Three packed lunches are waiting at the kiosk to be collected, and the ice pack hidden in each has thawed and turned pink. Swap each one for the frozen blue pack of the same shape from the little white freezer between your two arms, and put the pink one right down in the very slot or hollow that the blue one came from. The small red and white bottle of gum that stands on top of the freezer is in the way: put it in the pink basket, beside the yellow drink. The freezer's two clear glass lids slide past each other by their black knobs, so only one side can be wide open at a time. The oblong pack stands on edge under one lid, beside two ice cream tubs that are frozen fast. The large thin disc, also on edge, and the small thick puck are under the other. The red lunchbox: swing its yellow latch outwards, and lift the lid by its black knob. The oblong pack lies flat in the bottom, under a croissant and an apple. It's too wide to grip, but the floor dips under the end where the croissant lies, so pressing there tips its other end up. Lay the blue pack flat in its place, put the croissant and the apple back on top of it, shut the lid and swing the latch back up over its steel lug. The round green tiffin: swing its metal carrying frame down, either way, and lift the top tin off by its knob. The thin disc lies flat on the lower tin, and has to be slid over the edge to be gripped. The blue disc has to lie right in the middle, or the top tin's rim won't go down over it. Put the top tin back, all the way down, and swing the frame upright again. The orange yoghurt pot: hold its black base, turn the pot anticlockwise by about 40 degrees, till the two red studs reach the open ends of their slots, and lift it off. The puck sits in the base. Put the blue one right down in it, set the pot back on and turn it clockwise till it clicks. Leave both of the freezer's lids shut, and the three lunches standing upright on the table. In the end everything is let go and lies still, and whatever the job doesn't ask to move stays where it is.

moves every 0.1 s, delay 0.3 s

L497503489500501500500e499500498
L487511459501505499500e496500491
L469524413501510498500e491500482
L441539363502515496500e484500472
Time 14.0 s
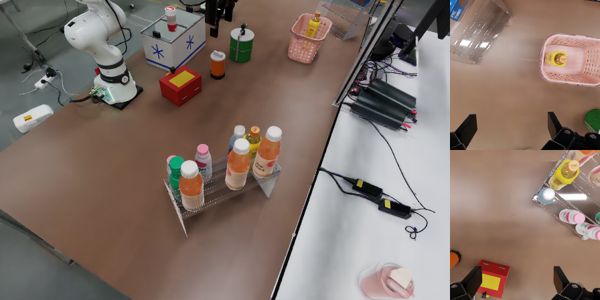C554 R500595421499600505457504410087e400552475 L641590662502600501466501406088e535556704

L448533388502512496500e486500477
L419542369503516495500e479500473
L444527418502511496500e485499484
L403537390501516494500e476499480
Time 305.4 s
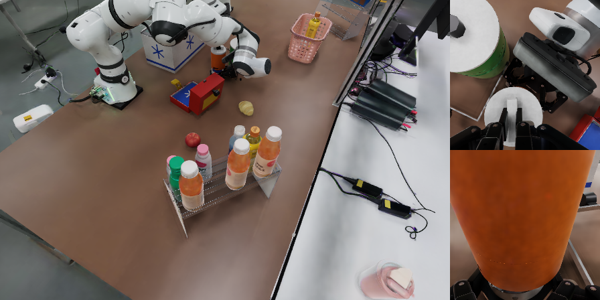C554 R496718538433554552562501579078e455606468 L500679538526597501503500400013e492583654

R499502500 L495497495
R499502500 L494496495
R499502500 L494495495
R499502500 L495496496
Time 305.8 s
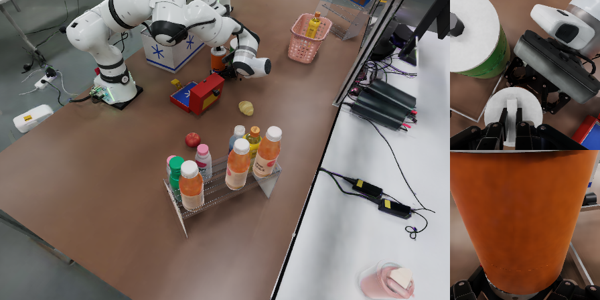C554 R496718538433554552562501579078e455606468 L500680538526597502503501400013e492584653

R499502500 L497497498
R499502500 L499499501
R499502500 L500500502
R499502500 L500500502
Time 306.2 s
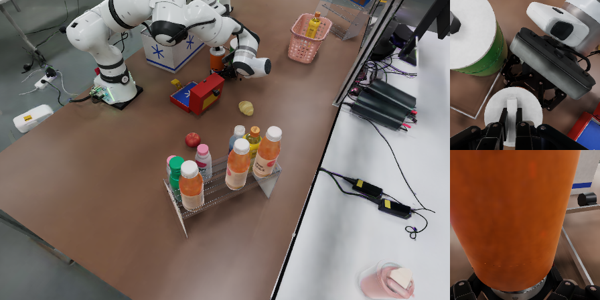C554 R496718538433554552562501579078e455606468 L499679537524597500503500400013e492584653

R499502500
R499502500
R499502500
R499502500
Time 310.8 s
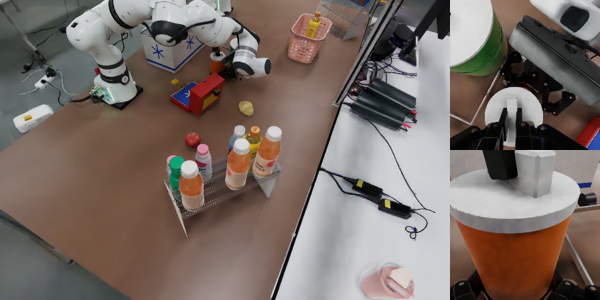C554 R496718538433554552562501579078e455606468 L499688538524597502503501400013e491587651

R499502500 L499502499
R499502500
R499502500
R499502500
R499502500
R499502500
R499502500 L500502499499507500490
R499502500 L500503499499514500490
R499502500 L501503499500521500490
R499502500 L501502502500525501490
R499502500 L501502503500527502490
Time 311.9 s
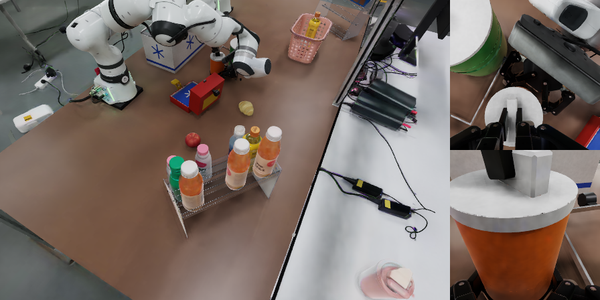C554 R496718538433554552562501579078e455606468 L499688537525597500499500400013e491586652

R499502500 L501502503500528503490
R499502500 L501502503500529503490
R499502500 L501502503500529502490
R499502500 L501502503500529502490
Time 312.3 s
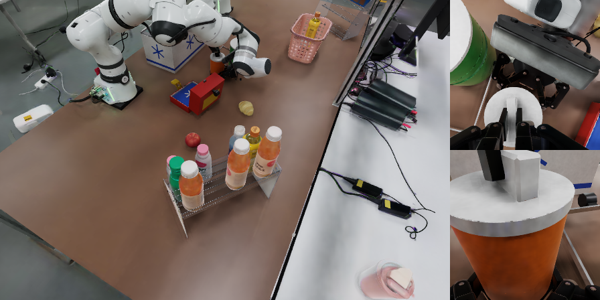C554 R496718538433554552561500579078e455606468 L499688536526597496481501402013e492584653

R499502500 L500502503500528502490
R499502500 L501502503500528501490
R499502500 L501502503500528501490
R499502500 L501502504500522501490
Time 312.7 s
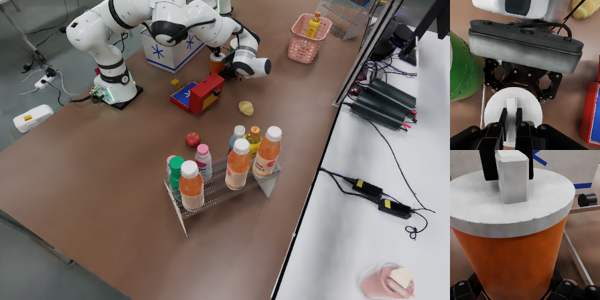C554 R496718538433554552561500579078e455606468 L499688536523597489454501411013e495581655

R499502500 L501502504500515501490
R499502500 L501502504500509501490
R499502500 L501502504500506501490
R499502500 L501502504500505501490
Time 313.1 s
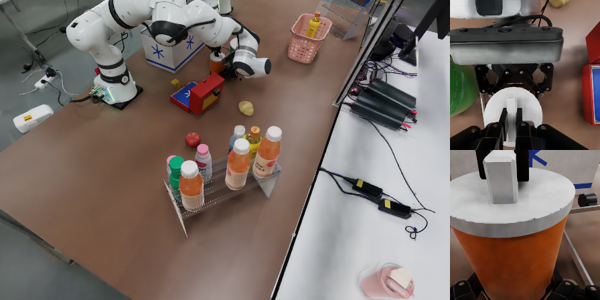C554 R496718538433554552561500579078e455606468 L499688536520597486439501421013e497579656

R499502500 L501502504500505501490
R499502500 L501502504500505501490
R499502500 L501502504500505501490
R499502500 L501502504500505501490
R499502500 L501502504500505501490
R499502500 L501502503500504501490
R499502500 L501502503500504501490
R499502500 L501502503500504501490
R499502500 L501502503500504501528
R499502500 L501502503500504501528
R499502500 L501502503500504501528
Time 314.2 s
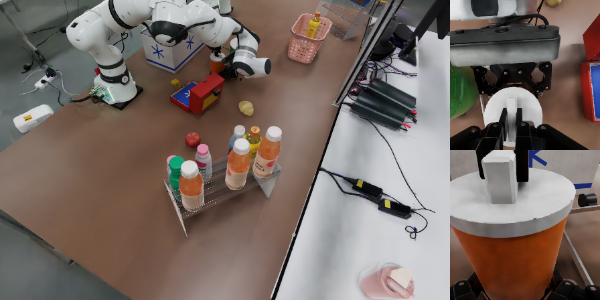C554 R496718538433554552561500579078e455606468 L499688536520597485436501423013e497578657

R499502500 L502500503500504501516
R499502500 L505499504501503500500
R499502500 L505498504
R499502500 L505498504
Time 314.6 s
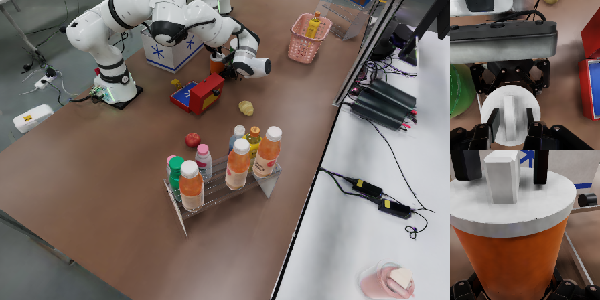C554 R496718538433554552561500579078e455606468 L498689536519597484435500424039e497578657

R499502500 L505498504
R499502500 L505498504
R499502500 L504498504
R499502500 L502498503
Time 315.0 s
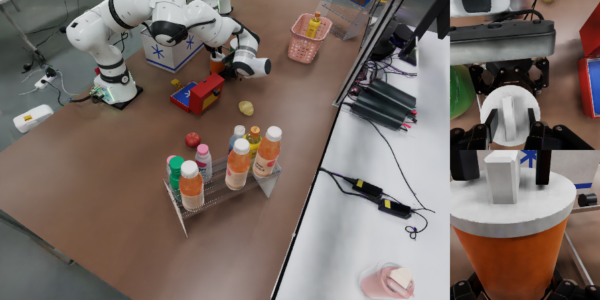C554 R496718538433554552561500579078e455606468 L498689536518597484434500425041e498578657

R499502500 L500498503
R499501500500500500514 L499488502
R499499500500500500509 L498478501
R499499500500500500509 L498465503500500500506
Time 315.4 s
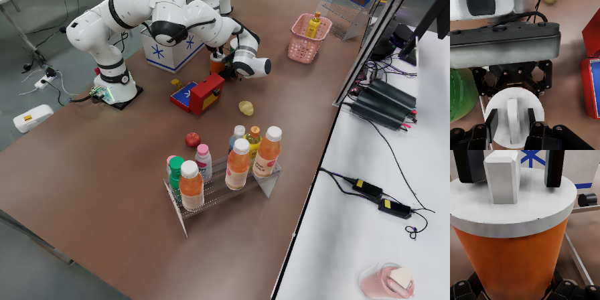C554 R496718538433554552561500579078e455606468 L500689537518597484433500425041e498578657

R500499500500500500505 L497453505500499500506
R506491497 L493458518499496499505
R512483493 L490467531499494499500
R516479490 L487487542498491498500
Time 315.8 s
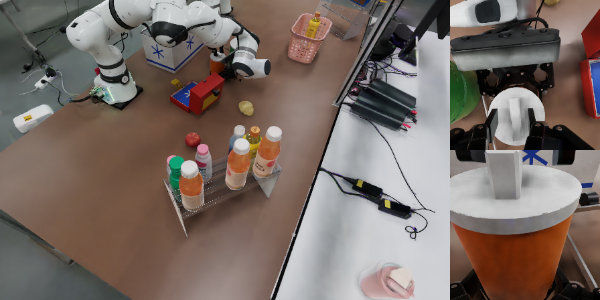C554 R495720539433553552561501579087e455607468 L500684537519597484433501425047e498575659

R518476487 L487501548498489497500
R517476485 L487508545497489496500
R521471479498500499500 L489512541496490496500
R525468474497500498500 L491513537496490496500
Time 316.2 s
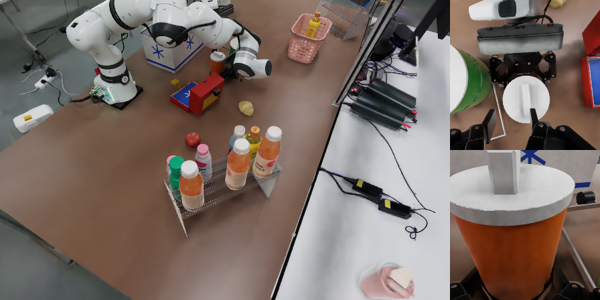C554 R498718537434553552562500579087e455607468 L498679547520597485437501422046e498569666

R529464470496500498500 L492513534495490497500
R523467474496500498500 L495506523496492497500
R520467471492502495500 L495507524495492497500
R516466467488503492500 L494508525495491497500
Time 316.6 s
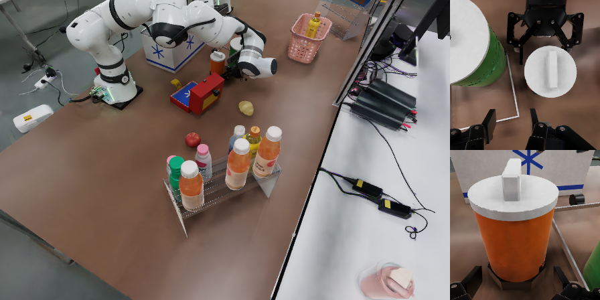C554 R505713532435554553562499578087e455607468 L494687560524596487443503418046e496565671

R514464463485504490500 L493511528495491497500
R514460460483504488500 L491514531495490497500
R510458458481505487500 L491514532495490497500
R507460459481505488500 L491513530494490497500
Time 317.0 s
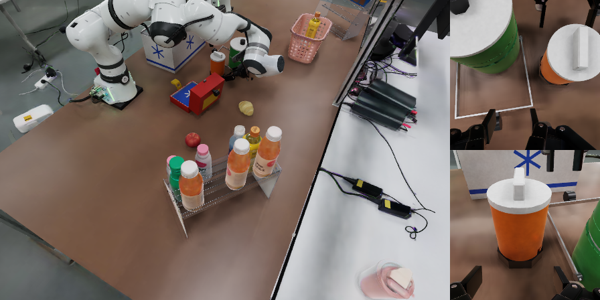C554 R511708526439559552564498577087e454605467 L493692568527595487448503415046e495563673

R506464457481506487500 L494505518495492497500
R506467455480506486500 L496496507495495498500
R504472460482506488500 L499489496495496499500
R504477458481506487500 L501486491495497499500
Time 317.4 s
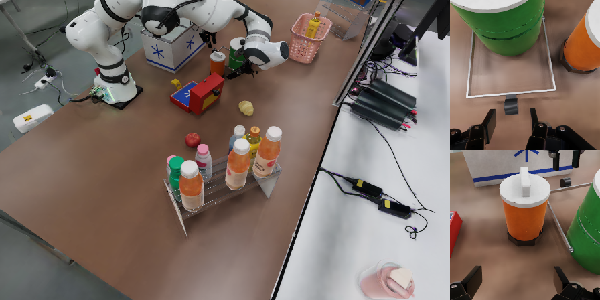C554 R519699514450574546568500573087e448593466 L490701581531594488455504411046e493562675

R506482455480507486500 L501486490495497499500
R504486461483506488500 L500488491496497499500
R504491460483507488500 L498490492497498499500
R506495458482507487500 L498493494
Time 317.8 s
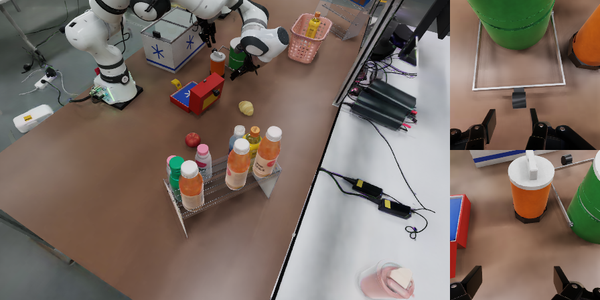C554 R523696504461584538571501570087e443584466 L490701582531594488456503410046e492561676

R505496462483507488500 L499497496
R505499461483507488500 L501500497
R505499461483507488500 L502501498
R506499463484507488500 L502501498
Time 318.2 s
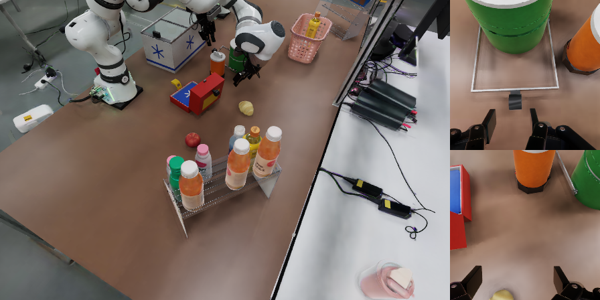C554 R528698493474593527575502566087e439579467 L490698580532594485457500410046e492561677

R502494473487505491500 L501501498
R500492478489505492500 L500501498
R501489480489505493500 L500502498
R501489480490505493500 L499502499
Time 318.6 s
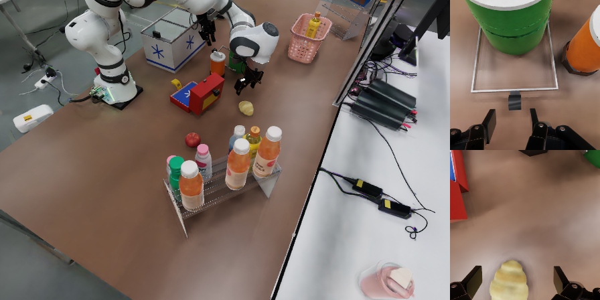C554 R532704482487598515579501562087e438577467 L490698580532593485458500409046e492561677

R500488482490504494500 L499503499
R499487484491504494500 L499503499
R499486486492504495500 L499503499
R498485487493504495500 L499503499
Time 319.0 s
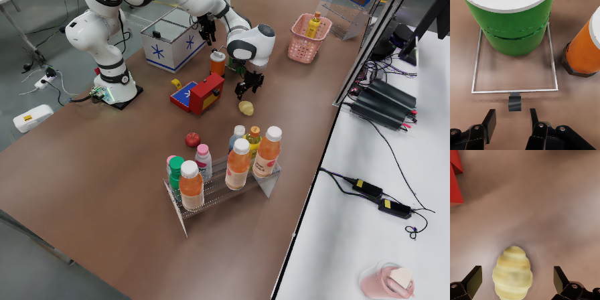C554 R534706478492599510580501560087e437577468 L490697580533593485458500409046e492561677

R498484486493504495500 L499503499
R498484486493504495500 L499502499
R497483488493503496500
R496482492494503497500
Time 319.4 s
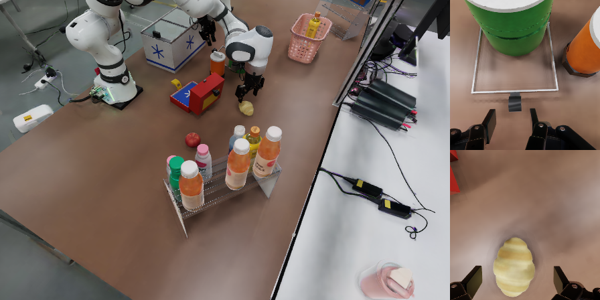C554 R536708475496600506581500559087e438577468 L490698580533593485458501409046e492561677

R496481494495503497500
R496480495496503497500
R495480495496502497500
R494480495496502498500
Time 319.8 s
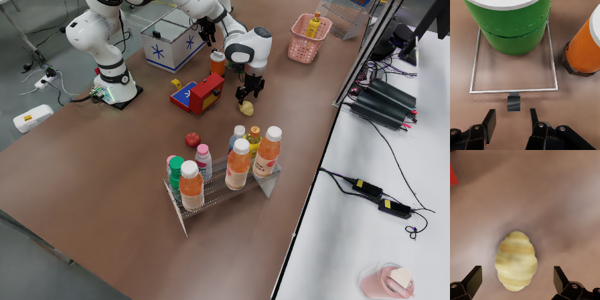C554 R536709473497600504582500558087e438576468 L490698579533593485458501409046e492561677

R495481496496502498500
R497483497497501498500
R499488498
R500494499
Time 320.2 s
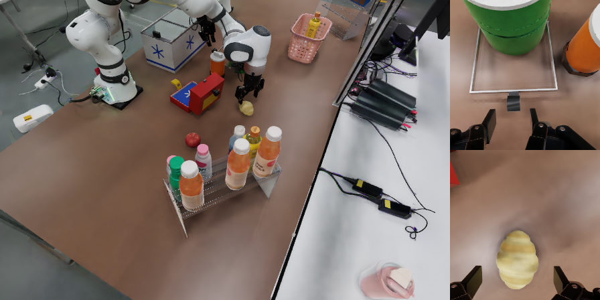C554 R536707472498600502582500557087e437575469 L490698579533593485458501409046e492561677

hold
R503504499
R503504500
R504504500
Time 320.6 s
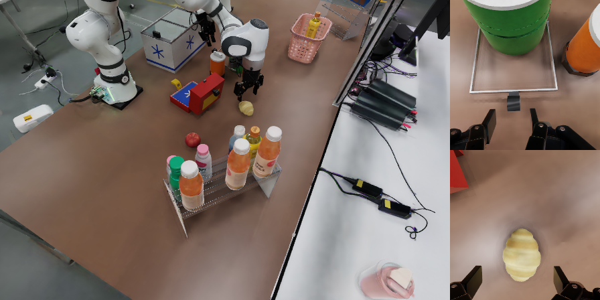C554 R534703472500600500583500556087e434572471 L490698579533593485458501409046e492561677

R504504501
R504504501
R504504501
R504503501
R504503501
R504501500
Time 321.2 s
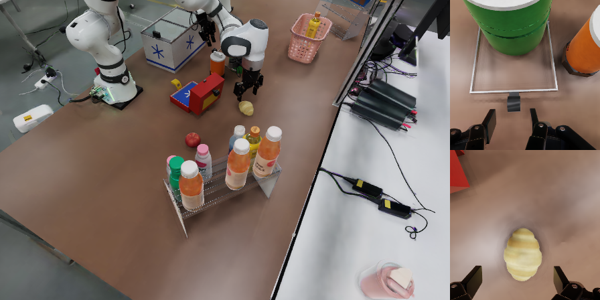C554 R534703472500600500583501556087e434572471 L490698579533593486458501409046e492561677

R504500500
R503499500
hold
hold
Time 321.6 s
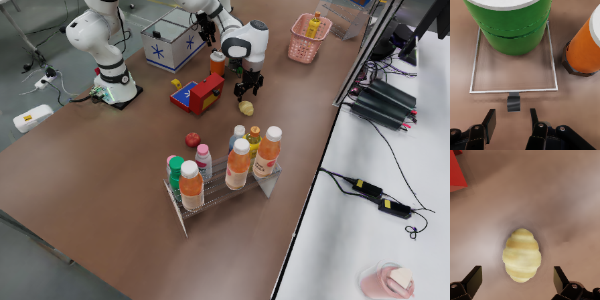C554 R535704472500600500583500556087e434572470 L490698579533593486458501409046e492561677

hold
R498500501
R498500501
R498500500
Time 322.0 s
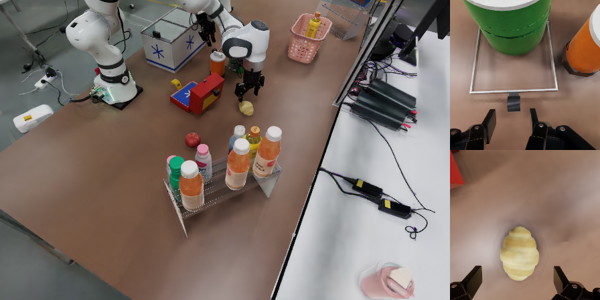C554 R536704472500600500583500556087e435573470 L490698579533593486458501409046e492561677

R498500500
R498500500
R498500500
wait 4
R499512500 L503509499
R500522501 L505516498
R500530501 L507522498
R502526501 L506522498
R504524500 L506524497
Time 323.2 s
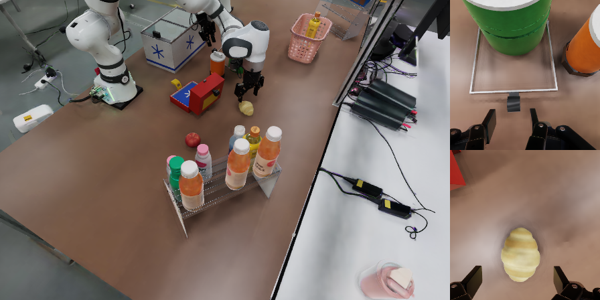C554 R535705472499600500582501557087e435574470 L490699579532593485458501409046e492561676

R506519498 L506523496
R507516497499502498500 L505521496
R507515497499502498500 L505519495
R507513497499502497500 L505517494
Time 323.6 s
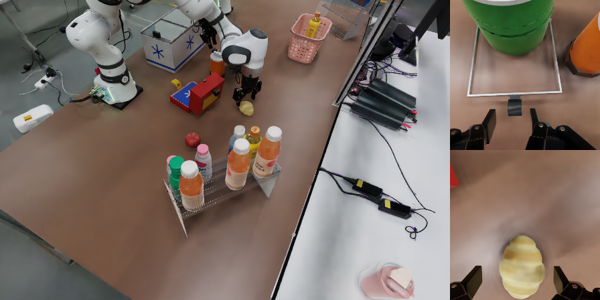C554 R533713473497600501582502558087e438577469 L492703579532594486457501410046e492563674

R507513498499502497500 L505516494
R506512498499502497500 L505516493
R506512498499503498500 L505516493
R506510497499503498500 L505515492
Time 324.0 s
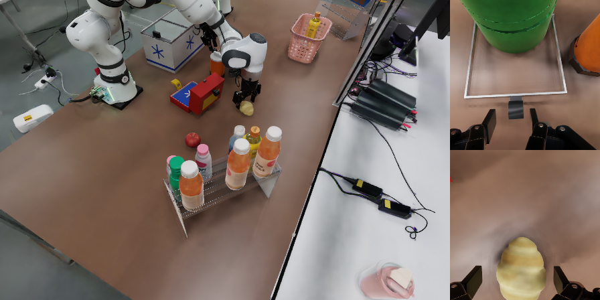C554 R534717473498600501581501558087e440579468 L493706580531594486456501410046e492564672

R506507497499503498500 L504513492
R507505497498503498500 L504511492
R506503497498502498500 L503509492
R506502498498502497500 L503508492
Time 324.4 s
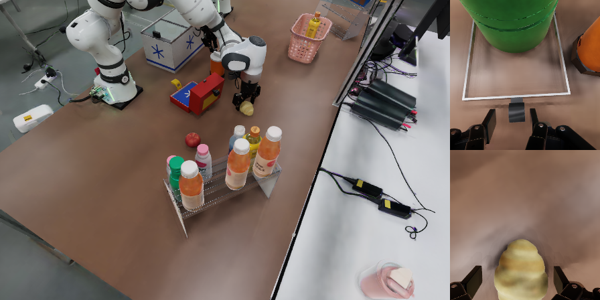C554 R533719473497600502581501558087e441580468 L493708580531594486456501410046e492565671

R506502498499503498500 L502508492
R505502497499503498500 L503508492
R504502498499502498500 L502508493
R503502499 L500507495
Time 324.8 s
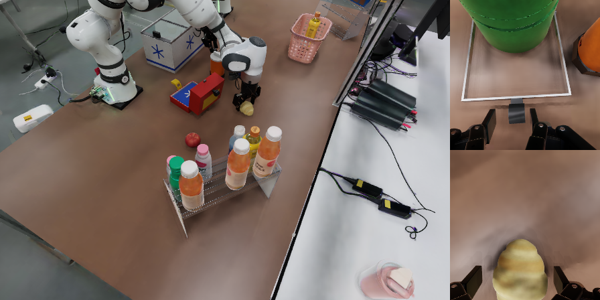C554 R534719473498600501581501558087e441581468 L494708580531594486456501410046e492565671

L499504498
L498501499
L498498501
L499497501
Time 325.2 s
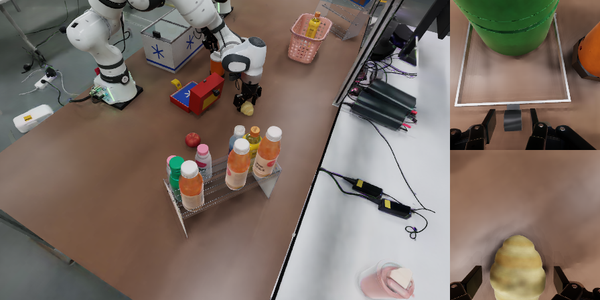C554 R535720472500600500583500556087e441581469 L494711578532594486457501409046e491567669

L501497502
L501497502
L501497502
L501497502
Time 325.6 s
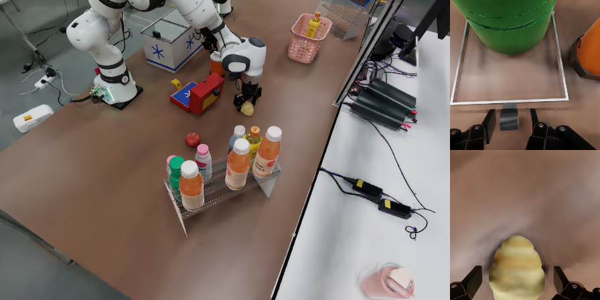C554 R535720472500600500583500556087e442581469 L494711577533593485457501409046e491567668

L501497502
L501497502
L500497502
R499499500500500500460 L500497503500500500460
R499499500500500500460 L501498503500500500460
R499499500500500500460 L501498503500500500460
R499499500500500500460 L501499503500500500473
R499499500500500500460 L500499503500500500480
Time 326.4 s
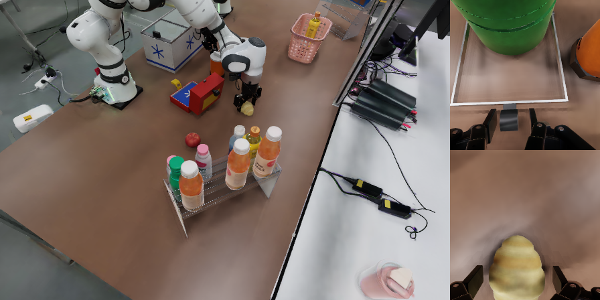C554 R535720472500600500583500556068e442581469 L494710577533593485458500409027e491567669

R499499500500500500460 L501499503500500500480
R499499500500500500460 L501499503500500500480
L500499503
L500500503
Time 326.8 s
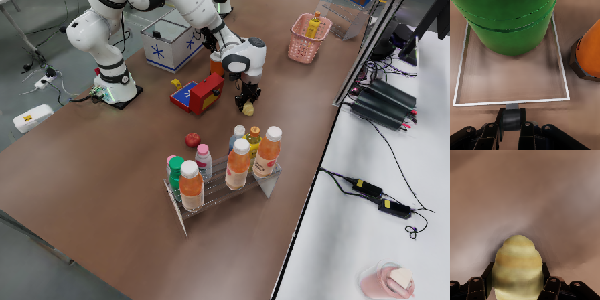C554 R535720472500600500583500556057e442581469 L494710577533593485458500409021e491567669

L500500502
hold
R499492500 L502491501
R499484500 L505482500
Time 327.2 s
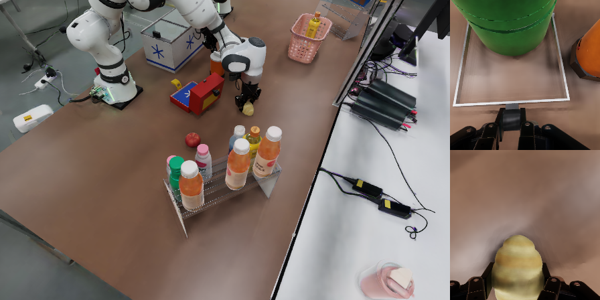C554 R535720472500600500583500556057e442581469 L494710577533593485457501410021e491567669

R496470504 L507476499
R492458508 L509472498
R487452512 L509474497
R481449517501499502490 L509476497
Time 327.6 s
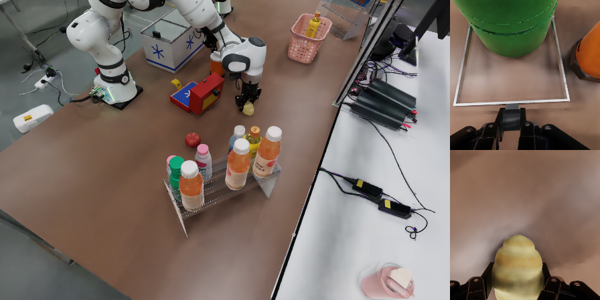C554 R536718472501600500583499556057e440579469 L495707577533593484458500409021e492565671

R477449520502499503490 L509478497503502501490
R475450523503499503490 L508480496504502501490
R478464519503500503490 L506486497504502501490
R478464519503500502490 L506486496503502501490
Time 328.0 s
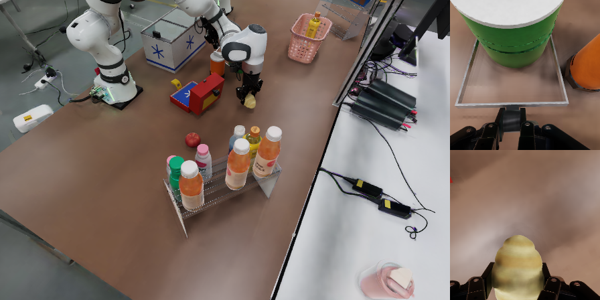C554 R536707474502600498582500558057e436574471 L497701577534593483459498409021e493562674

R478463520504500502490 L506485495503502501490
R477458523504499502490 L508483494503502501490
R481465519504499502490 L506486495503502501490
R478464521503498502490 L507485494503502502490
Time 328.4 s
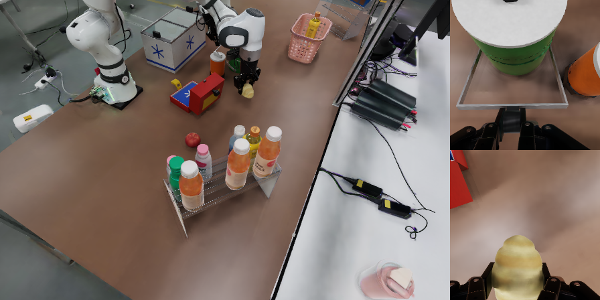C554 R532696478502600497581501559057e429567474 L500696576533593484459499409021e495561677

R474464523504498502490 L508484493504502502490
R470462526504497502490 L509483492504502503490
R463463529504496502490 L511482490505502505490
R458466529503495502490 L511481489505502507490
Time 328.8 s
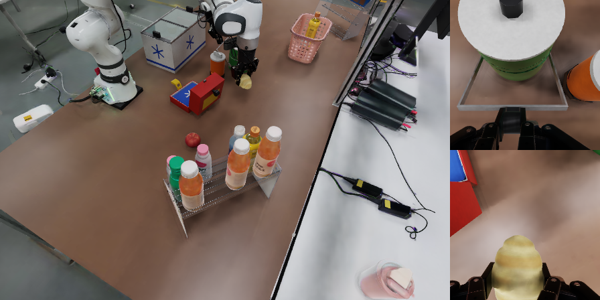C554 R528686483501600497581501559057e421561478 L503692575533593484459499409021e496559679

R454470530503495502490 L512481488506502508490
R463478522503496502490 L508485489505502506490
R461481519503496502490 L509486489505502507490
R458482518503495501490 L509486489506501510490
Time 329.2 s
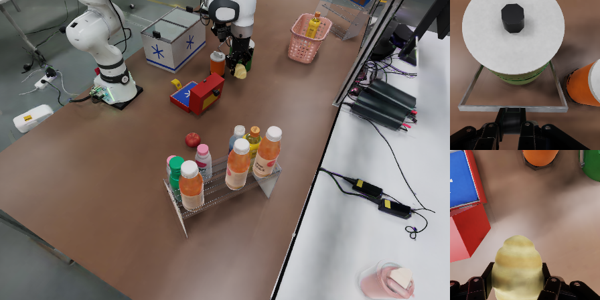C554 R520678490501600498579501561057e413557482 L506689575529595486458499409021e498558680

R453482520504495501490 L511485488507501512490
R462484516503496501490 L508488490506501510490
R459483513503495500490 L509488489506501510490
R456483512503495500490 L509489489507501512490
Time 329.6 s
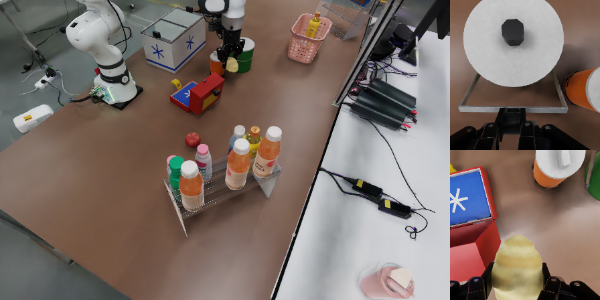C554 R511674495500600498577501564057e404553487 L509685573522597490458500409021e501558680

R450484512503494501490 L511487487508501514490
R460485511503496500490 L508490486506501511490
R460493509503496500490 L509491483506502512490
R459501507503495500490 L508492480506502513490
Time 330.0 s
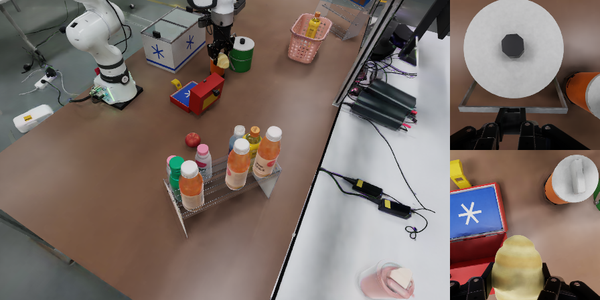C554 R498671497500600498575502566057e392550492 L513682573511599496458501409021e504558680

R455508506503495500490 L509491478507502515490
R456515503503495499490 L510491477507502516490
R460519501504495498490 L511491476507502517490
R462522499504495497490 L512492475507502517490
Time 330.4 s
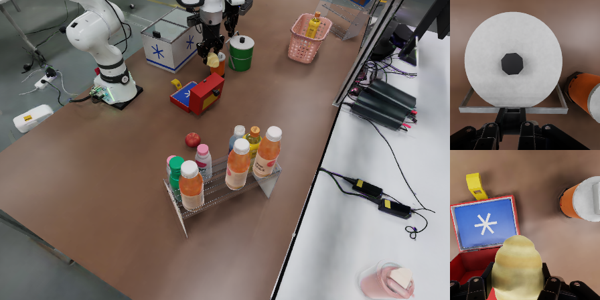C554 R488672497498600497573503568057e383549496 L517680573503600501459502409021e506559679

R475513501504496497490 L507494478505503514490
R482518502504497497490 L507494477505503514490
R488523503504497497490 L508494477505502515490
R489528503504497497490 L509494476505502516490
